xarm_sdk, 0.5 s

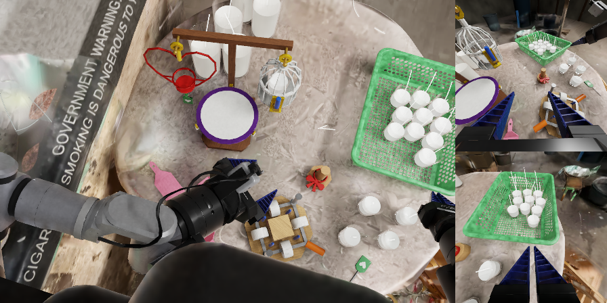R 427 -401 107, 77 4 -64, 6 -100 0, 11. L 342 -13 174, 69 -56 -46, -65 -75 -5, 75. Camera 138 7 914, 30 9 -95, 27 -96 0
right.set_servo_cartesian([426.8, -401.3, 107.2, 179.9, -50.0, 3.3])
right.set_gripper_position(89)
left.set_servo_cartesian([342.0, -13.3, 174.3, -173.6, -62.4, -46.6])
left.set_gripper_position(614)

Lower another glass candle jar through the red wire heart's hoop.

right.set_servo_cartesian([426.8, -401.2, 107.2, 179.9, -50.1, 3.3])
right.set_gripper_position(86)
left.set_servo_cartesian([323.8, -68.2, 164.6, -174.3, -60.3, -51.7])
left.set_gripper_position(619)
